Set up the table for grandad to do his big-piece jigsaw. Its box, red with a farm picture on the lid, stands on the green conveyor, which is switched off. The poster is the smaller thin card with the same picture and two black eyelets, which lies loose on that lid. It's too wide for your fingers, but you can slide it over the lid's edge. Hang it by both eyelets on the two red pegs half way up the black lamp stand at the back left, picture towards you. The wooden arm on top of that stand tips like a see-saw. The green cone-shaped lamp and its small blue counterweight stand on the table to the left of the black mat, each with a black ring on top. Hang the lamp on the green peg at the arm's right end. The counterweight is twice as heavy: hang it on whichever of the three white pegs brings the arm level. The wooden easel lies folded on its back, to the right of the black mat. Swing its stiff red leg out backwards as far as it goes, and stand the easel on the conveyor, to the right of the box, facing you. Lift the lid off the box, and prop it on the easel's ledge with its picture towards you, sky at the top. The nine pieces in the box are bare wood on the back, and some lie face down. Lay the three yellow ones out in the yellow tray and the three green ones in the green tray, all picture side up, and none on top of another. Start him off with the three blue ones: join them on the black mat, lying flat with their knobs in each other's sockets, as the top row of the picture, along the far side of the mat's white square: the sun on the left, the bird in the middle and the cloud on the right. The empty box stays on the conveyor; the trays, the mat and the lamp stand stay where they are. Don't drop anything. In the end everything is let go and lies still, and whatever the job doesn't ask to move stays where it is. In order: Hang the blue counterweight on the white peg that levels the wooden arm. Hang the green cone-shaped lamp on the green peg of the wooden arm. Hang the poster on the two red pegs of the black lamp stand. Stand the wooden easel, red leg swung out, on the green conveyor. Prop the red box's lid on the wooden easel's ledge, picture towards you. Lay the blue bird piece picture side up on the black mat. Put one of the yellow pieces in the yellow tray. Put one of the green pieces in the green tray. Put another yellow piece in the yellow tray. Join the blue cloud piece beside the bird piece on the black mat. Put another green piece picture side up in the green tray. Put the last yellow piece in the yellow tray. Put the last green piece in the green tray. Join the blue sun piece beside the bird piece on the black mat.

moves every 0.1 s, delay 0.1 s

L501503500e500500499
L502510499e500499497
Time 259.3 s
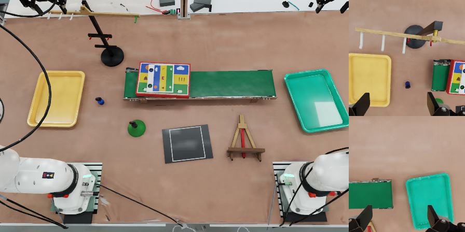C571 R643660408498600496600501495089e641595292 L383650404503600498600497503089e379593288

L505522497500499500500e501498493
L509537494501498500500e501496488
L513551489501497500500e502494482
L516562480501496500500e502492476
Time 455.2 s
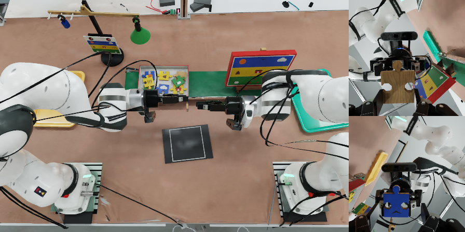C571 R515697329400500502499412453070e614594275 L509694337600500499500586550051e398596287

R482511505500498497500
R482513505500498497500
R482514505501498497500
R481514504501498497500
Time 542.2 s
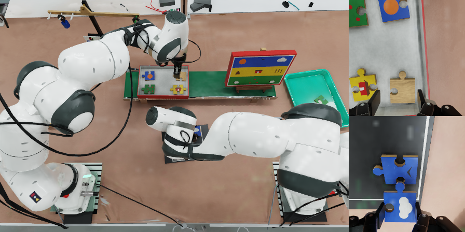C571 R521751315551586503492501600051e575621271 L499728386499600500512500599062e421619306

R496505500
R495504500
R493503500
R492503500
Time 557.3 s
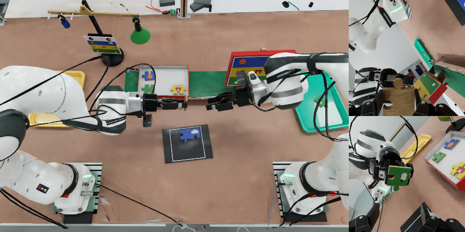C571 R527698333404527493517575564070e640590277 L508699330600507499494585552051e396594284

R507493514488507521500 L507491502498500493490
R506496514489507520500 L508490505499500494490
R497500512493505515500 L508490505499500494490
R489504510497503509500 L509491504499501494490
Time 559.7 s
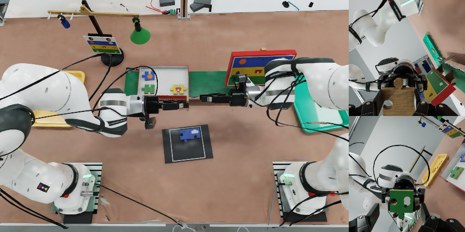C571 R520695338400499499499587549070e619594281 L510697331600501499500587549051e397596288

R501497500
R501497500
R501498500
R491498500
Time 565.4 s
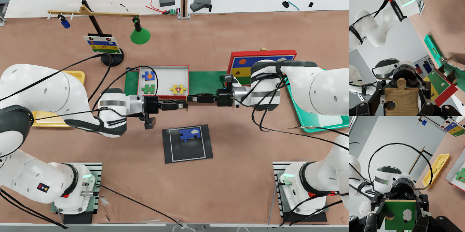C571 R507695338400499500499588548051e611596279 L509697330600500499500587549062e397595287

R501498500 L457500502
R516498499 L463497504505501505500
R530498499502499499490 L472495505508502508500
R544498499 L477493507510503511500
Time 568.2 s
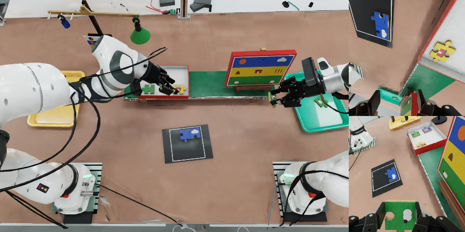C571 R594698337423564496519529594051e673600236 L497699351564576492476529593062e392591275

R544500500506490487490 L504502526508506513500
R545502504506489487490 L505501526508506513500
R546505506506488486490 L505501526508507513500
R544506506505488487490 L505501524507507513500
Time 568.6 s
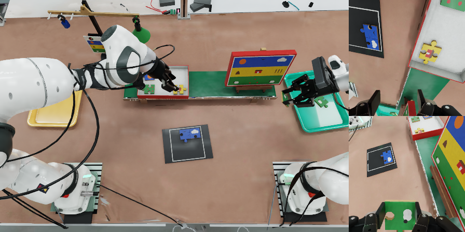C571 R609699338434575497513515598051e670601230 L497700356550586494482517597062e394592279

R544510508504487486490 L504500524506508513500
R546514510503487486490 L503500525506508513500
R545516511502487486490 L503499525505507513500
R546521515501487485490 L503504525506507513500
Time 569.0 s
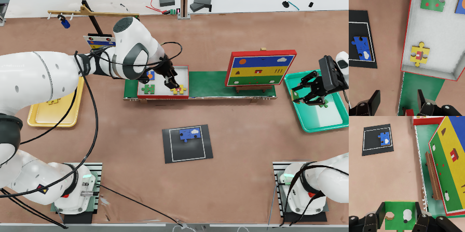C571 R621701341443582499504504600051e668600230 L498700360537593496490509599062e397594283

R547524518500486484490 L503509525506508514500
R546526520500487484490 L503512524506508513500
R545528524500487484490e485478552 L504524521504506510500
R544530525499487484490e484479556 L503535519503504507500
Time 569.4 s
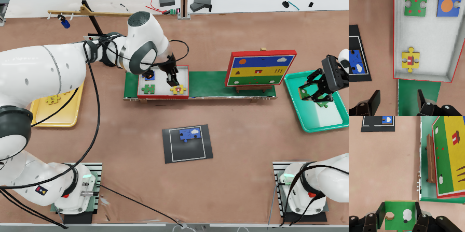C571 R632706345455589499493498600051e666597235 L499703363525597498498503600062e401597288

R542531527499486484490 L502544517503502506500
R531525521498489487490 L501534516503501504500
R530526523498489486490 L503535515503499502500
R532527524498489485490 L504535514503499500500
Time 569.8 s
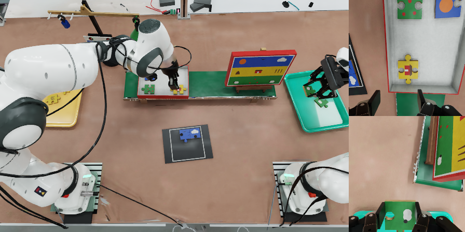C571 R640711350464593498484496599051e664594244 L498715364520598497501503600062e404601293

R536530527499487484490 L503540514504499500500
R530526522497490487490 L502532513504499500500
R532528523497489487490 L500520512504499500500
R535530526498488485490 L499508511504499500500
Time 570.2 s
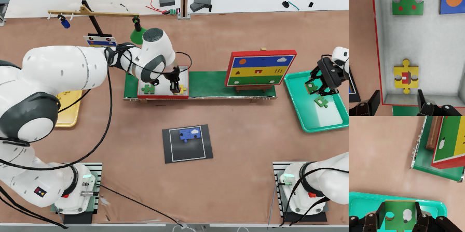C571 R648718357474597498473495596051e660592254 L499727365520598497500503600062e408604297

R539532529499487484490 L498498511504499500500
R539537529498487483490 L498495511504499500500
R539541528498487483490 L498495511504499500500
R538544528498487483490 L498495511504499500500
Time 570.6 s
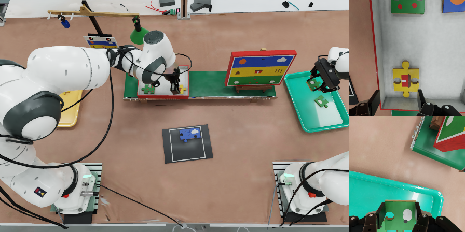C571 R655724363484599501464494593051e655590264 L499728365520598497500503600062e408605298

R530536521497491486490 L498495508503499500500
R523541517496494489490 L499496505
R518546513496495492490 L499497502
R516550512496496493490 L500497500
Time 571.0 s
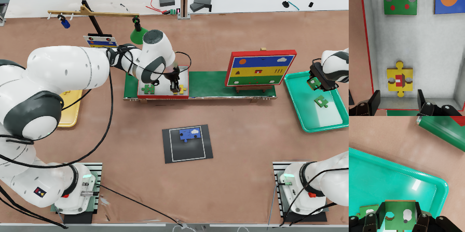C571 R662733368494600502455496589051e647591278 L499727368520598500500500600062e408605298

R515545509496496493490 L499498499
R512544507495497493490
R509541506495498495490
R508537504496499497490 L498501499
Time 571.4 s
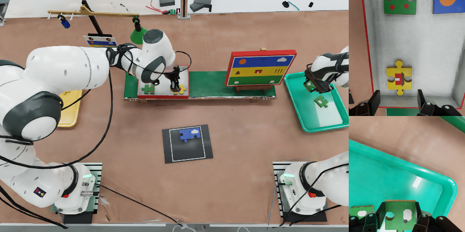C571 R664744370498600501453498588051e638594291 L499726368520598500500500600062e408605298

R508533503496499497490 L498501498
R508530503496499498490 L499501498
R506526502496500498490 L499501498
R504524502497500499490 L499501498
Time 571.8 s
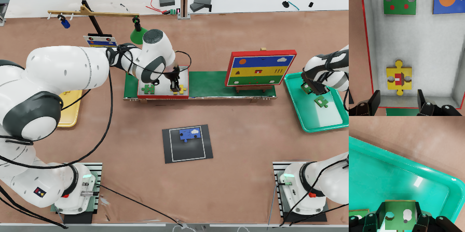C571 R665750370500600501452499588051e635597297 L499726368520598500499500600062e408605298

R504524502497500499490e498514524 L499501498
R503524502497499499490e500514524
R504524501496499499490
R505522500496499499490
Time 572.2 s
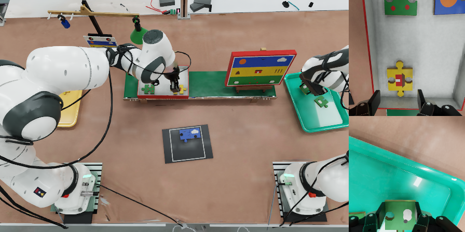C571 R665753371500600501453499588051e635599300 L499727367520598500500500600062e408605298

R504520500496499499490
R503518500496499499490
R503517499496499499490
R503516499496499499490
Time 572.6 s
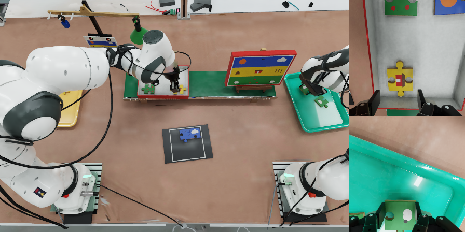C571 R665754371500600501453499588051e636600301 L499726367520598500500500600062e408605298

R503516499496499499490
R502515499496499499490
R502513498497500500514
R501509498498500500510
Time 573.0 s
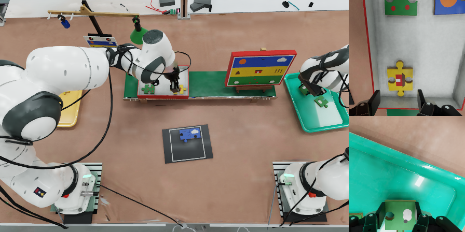C571 R666756371501600499452501588051e635601303 L499726367520598500500500600062e408605298

R500504498499500501510
R499499499
R498496499
R497495499
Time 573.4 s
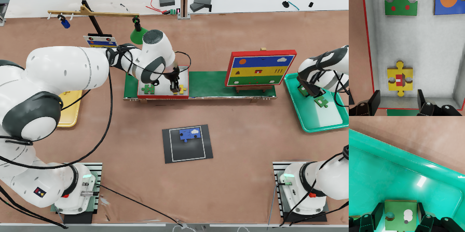C571 R667759371502600498452503588061e634603306 L499726367520598500500500600062e408605298

R497495498
R497495498
R497495498
R497495498
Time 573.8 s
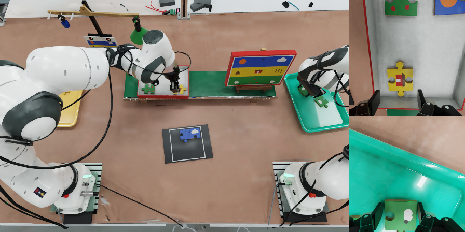C571 R666759371501600498452503588061e634603306 L499726367520598500500500600062e408605298

R498496498
R499497498
R499499497
R500500496
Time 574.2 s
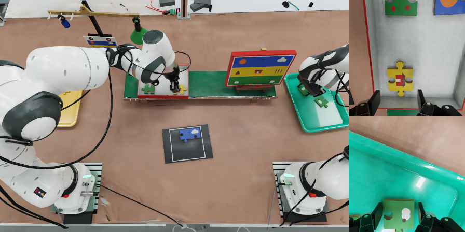C571 R666757372500600498452501588061e635602305 L499726367520598500500500600062e408605298

R500501496
R500501497
hold
hold
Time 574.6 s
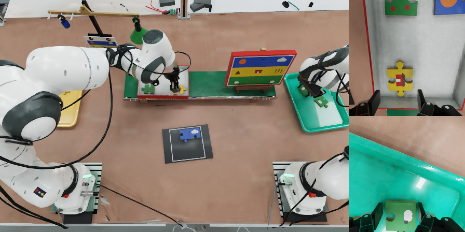C571 R665758370500600498452502588061e635602305 L499726367520598500500500600062e408605298

hold
hold
hold
hold
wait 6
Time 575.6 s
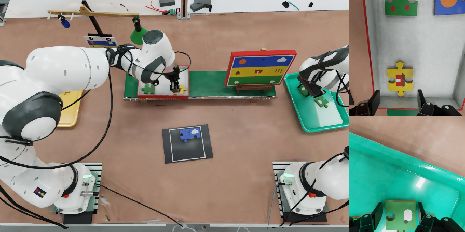C571 R666758371500600498452502588061e635602305 L499726367520598500500500600062e408605298

hold
L500507501
L500515501
L501521502
L502524503
L504525505
L505521507
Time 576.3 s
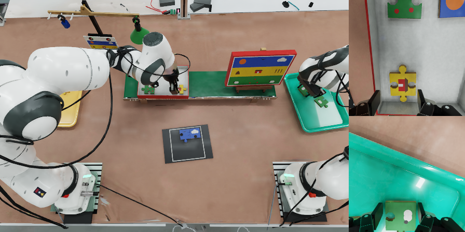C571 R665758371500600498452502588061e635602305 L498729366519598499500501600062e408605298

L506519507
L506517507
L506516507
L505518507
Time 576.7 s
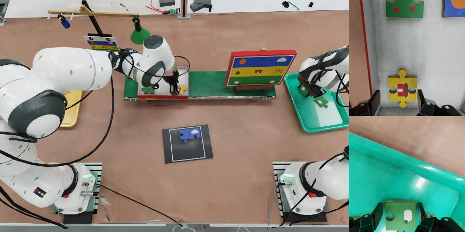C571 R666758371500600498452502588061e635602305 L498733366519598499499501600062e409607300

L505520506
L505519505
L505517505
L505514505
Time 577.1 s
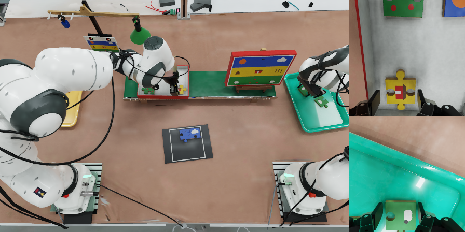C571 R666758371500600498452502588061e635602305 L498735366519598499499501600062e410607300

L505511506
L505510506
L505509506
L505509506
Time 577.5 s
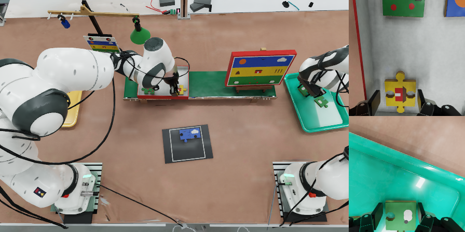C571 R666758371500600498452502588061e635602305 L498736366520598499499501600062e411608301

L504506506
L503503506
L502500505501501500460
L501498503500501500460
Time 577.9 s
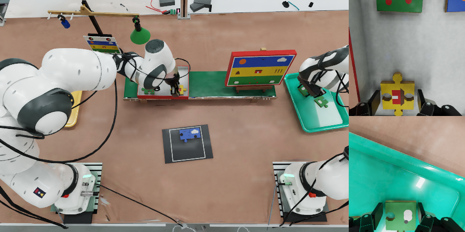C571 R666758371500600498452502588061e635602305 L499738367520598500499500600062e412609302

L500498501500501500460
L499498499500500501460
L498499498500500501460
L498499498500500501460
